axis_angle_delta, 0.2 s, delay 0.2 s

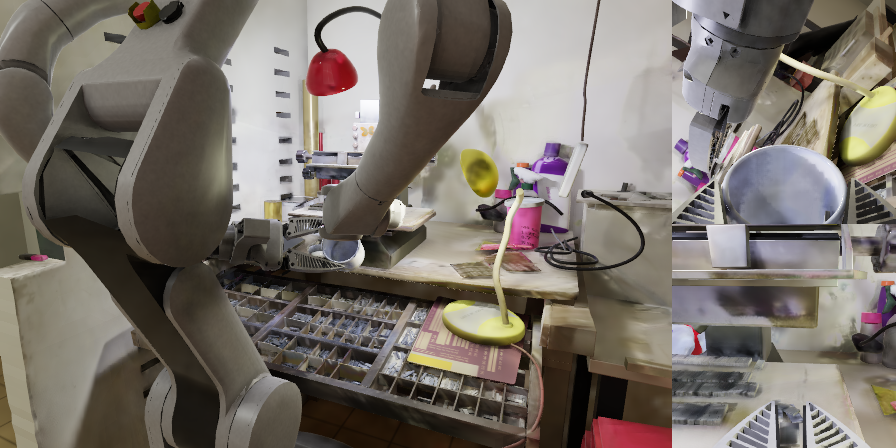R 316 -154 145, 98 7 -16, 7 -100 1, 16. L 180 -73 84, 63 -77 -9, -46 -27 -84, 83. Camera -619 -460 320, 88 43 -21, 43 -90 -1

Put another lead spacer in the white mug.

right position: 0.9 0.2 -0.9; rotation: 0.05 -0.82 -0.57 1.2; gripper: 1.8
left position: 0.0 0.0 0.0; rotation: -0.82 0.49 0.30 0.1; gripper: 4.3
